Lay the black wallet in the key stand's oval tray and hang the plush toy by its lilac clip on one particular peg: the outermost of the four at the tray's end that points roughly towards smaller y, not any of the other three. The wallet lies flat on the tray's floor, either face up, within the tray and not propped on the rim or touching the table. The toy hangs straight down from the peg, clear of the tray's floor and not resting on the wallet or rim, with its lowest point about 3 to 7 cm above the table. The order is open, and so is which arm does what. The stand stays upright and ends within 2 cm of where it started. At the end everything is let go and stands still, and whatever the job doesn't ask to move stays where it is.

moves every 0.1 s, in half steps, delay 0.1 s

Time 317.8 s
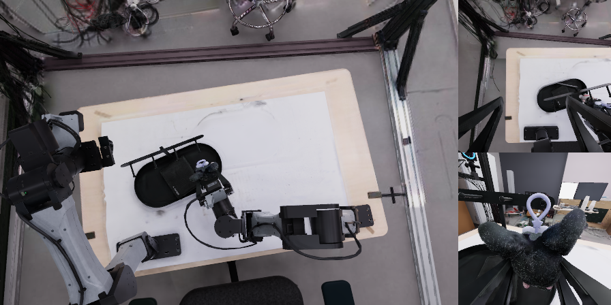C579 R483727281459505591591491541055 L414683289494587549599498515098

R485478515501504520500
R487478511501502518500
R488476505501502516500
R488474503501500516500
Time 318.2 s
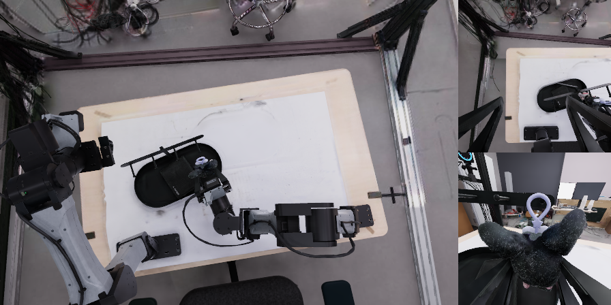C579 R482728283461503592592493539055 L414683289494587549599498515098

R488474501501500516500
R490476501501500516500
R490476501501500516500
R492480501499500512500
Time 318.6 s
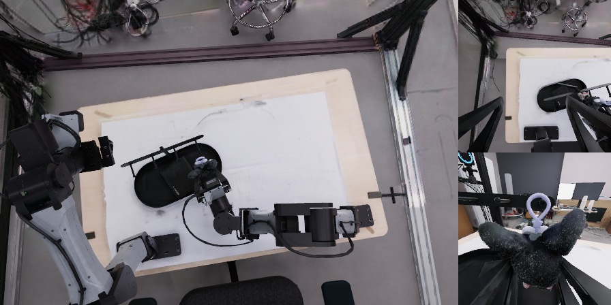C579 R482727283461502592592495539055 L414683289494587549599498515098

R496486502499500508500
R498494502
R500496502
hold
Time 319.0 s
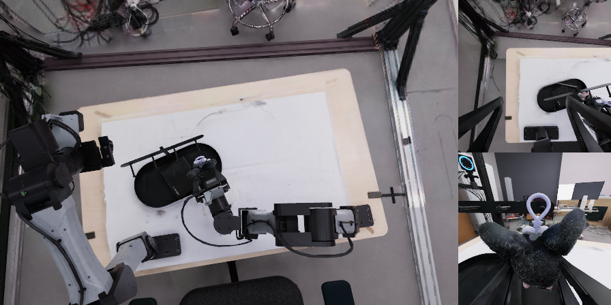C579 R481725283461501592592498539055 L414683289494587549599498515098

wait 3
R500500506
R499502512
R499504518
R497504520
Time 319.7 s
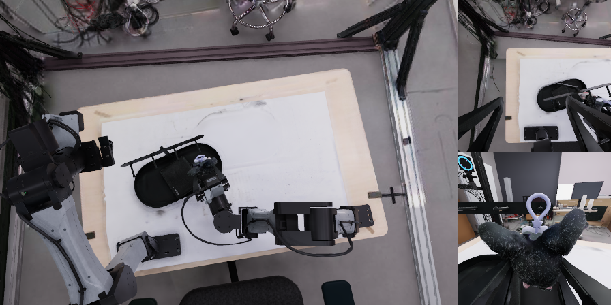C579 R481725285462500592592499538055 L414683289494587549599498515098

R495504518
R493506516
R493506516
R493508518
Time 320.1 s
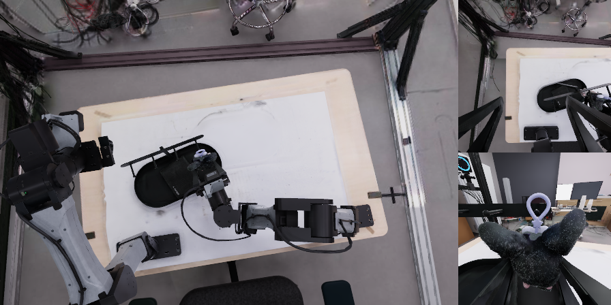C579 R481725288462500593593499538055 L414683289494587549599498515098

R493510518
R495512518
R495512514
R497512514
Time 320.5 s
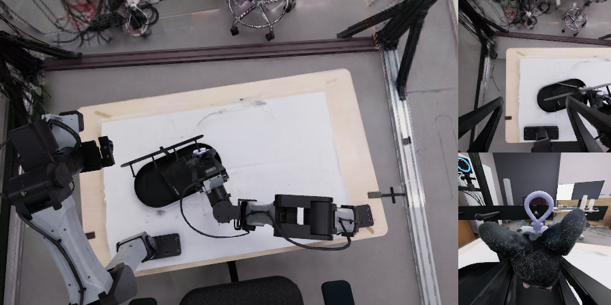C579 R480724291461500592592500539055 L414683289494587549599498515098

R497512516
R497514514
R497518512
R499520510
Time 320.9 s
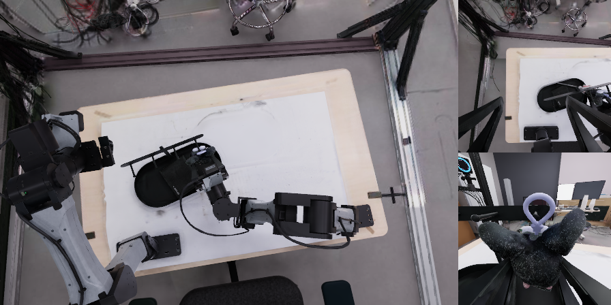C579 R480725292461500592592500539055 L414683289494587549599498515098

R499520508
R502514506
R502510504
R500508502
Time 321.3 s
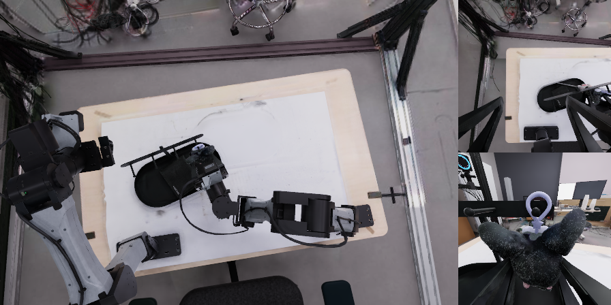C579 R480726293460500592592499540055 L414683289494587549599498515098

R498508500
R498508500
R500508500
R500506500
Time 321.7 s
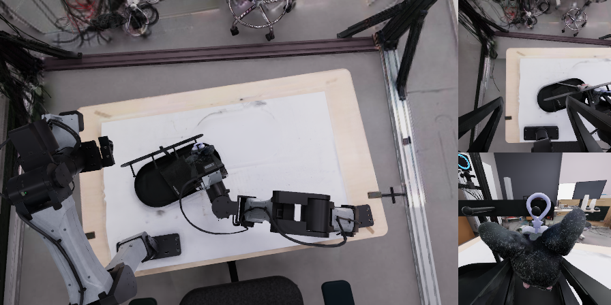C579 R480727294461501592592499539055 L414683289494587549599498515098

hold
hold
hold
hold
R500500500500500502540
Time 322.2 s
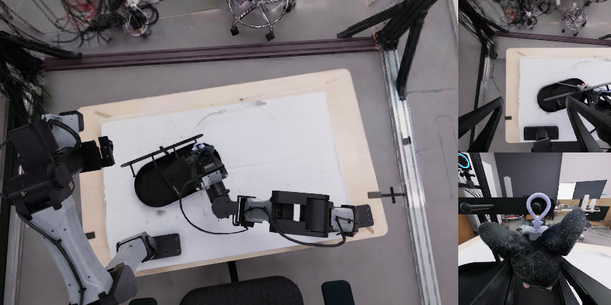C579 R480727294461501592592499539055 L414683289494587549599498515098

R500500498500500500540
R502500498500500500526
hold
R512502477
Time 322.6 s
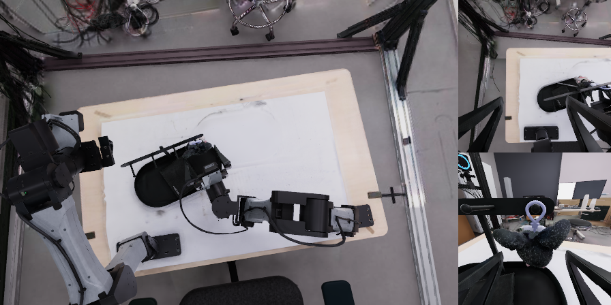C579 R480727294461500592592499539096 L414683289494587549599498515098

R521502453
R533502436
R537500430
R536488442
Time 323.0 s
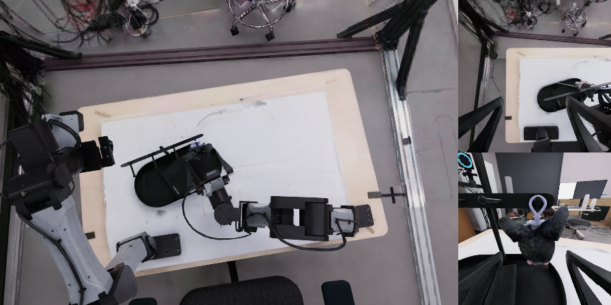C579 R481729287459501591591497541097 L414683289494587549599498515098

R533480462500506506500
R530474470500508506500
R528476474500506506500
R526480476500504504500
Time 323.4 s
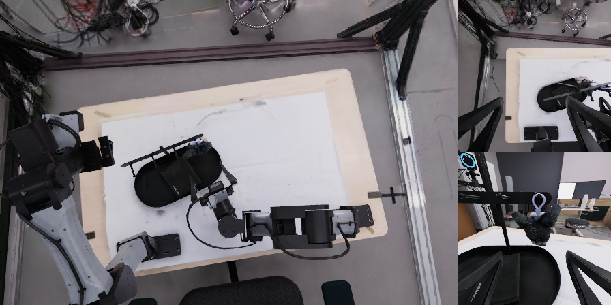C579 R484729280460501592592497540097 L414683289494587549599498515098

R524482478
R523482480
R521482479
R521482479
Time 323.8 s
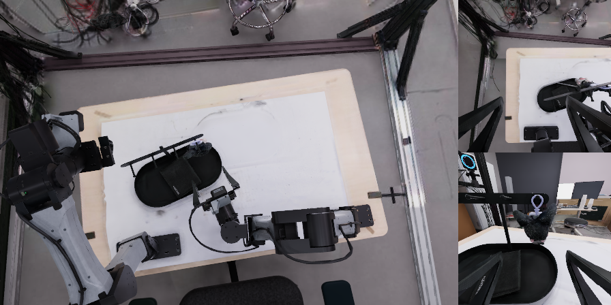C579 R486729277460501592592497540097 L414683289494587549599498515098

R519482483
R517482489
R515482493
R514482495
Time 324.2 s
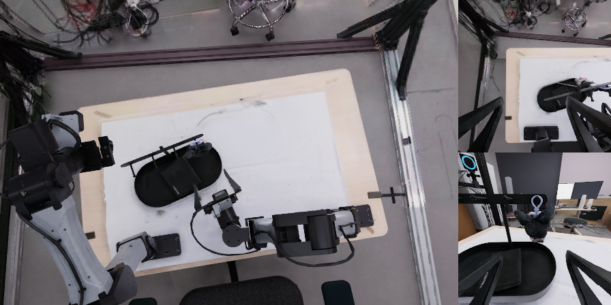C579 R487729275460501592592498540097 L414683289494587549599498515098

R512484495
R512484495
R508486495
R504492498
